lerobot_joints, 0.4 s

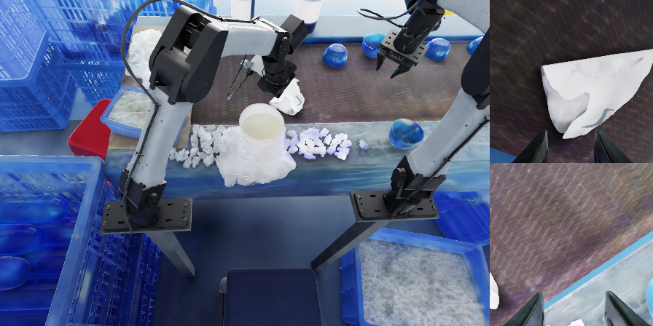R joints -4 97 83 -68 0 35, 341 -335 175, 15 -1 -99, -63 -77 -9, 41. L joints -45 126 99 -41 -1 -94, 360 -51 83, 27 -25 -93, 70 -62 37, 32. Camera -256 112 705, 51 -6 -86, -6 -100 4
{"right_j1.pos": -4.3, "right_j2.pos": 97.1, "right_j3.pos": 83.3, "right_j4.pos": -67.6, "right_j5.pos": -0.3, "right_j6.pos": 34.9, "right_grip.pos": 42, "left_j1.pos": -45.1, "left_j2.pos": 126.4, "left_j3.pos": 98.9, "left_j4.pos": -41.1, "left_j5.pos": -1.1, "left_j6.pos": -93.6, "left_grip.pos": 33}

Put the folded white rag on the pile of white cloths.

{"right_j1.pos": -4.3, "right_j2.pos": 97.1, "right_j3.pos": 83.3, "right_j4.pos": -67.6, "right_j5.pos": -0.3, "right_j6.pos": 34.9, "right_grip.pos": 42, "left_j1.pos": -43.8, "left_j2.pos": 130.0, "left_j3.pos": 95.6, "left_j4.pos": -34.9, "left_j5.pos": -0.4, "left_j6.pos": -92.5, "left_grip.pos": 32}
